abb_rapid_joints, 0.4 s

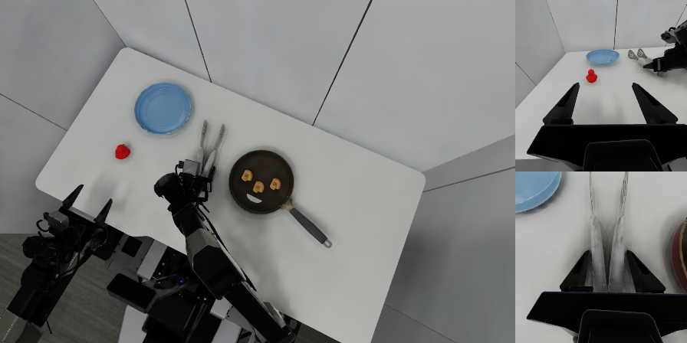R joints 62 138 -96 5 -39 32, 352 101 13, 80 16 -57, 22 -98 3, 66. L joints 0 3 -1 1 -1 3, 126 329 102, 100 -1 -8, -1 -100 -5, 97. Camera 230 -167 939, 20 10 -97, 43 -90 -1
T_ROB_R: MoveAbsJ [61.7,138.2,-96.1,5.0,-39.0,32.5], vmax, fine, tool0;
T_ROB_R: g_MoveTo 65.8;
T_ROB_L: MoveAbsJ [0.2,3.4,-1.4,0.9,-1.3,2.7], vmax, fine, tool0;
T_ROB_L: g_MoveTo 97.0;

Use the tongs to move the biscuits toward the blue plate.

T_ROB_R: MoveAbsJ [60.4,122.9,-88.3,10.6,-37.7,31.1], vmax, fine, tool0;
T_ROB_R: g_MoveTo 66.7;
T_ROB_L: MoveAbsJ [0.1,31.6,-16.9,3.8,-1.4,2.2], vmax, fine, tool0;
T_ROB_L: g_MoveTo 66.2;
